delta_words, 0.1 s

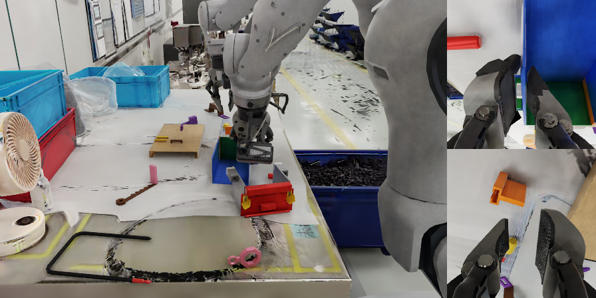R 4 302 1037, 6 100 -8, -98 4 -19, 23. L 59 346 802, 3 96 28, -99 0 12, 3. Camera 400, 0 38 93, 100 0 0

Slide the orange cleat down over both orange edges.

R left 3 up 1 away 7 tipaway 3 ccw 1 close 1 L right 0 tipaway 0 close 3
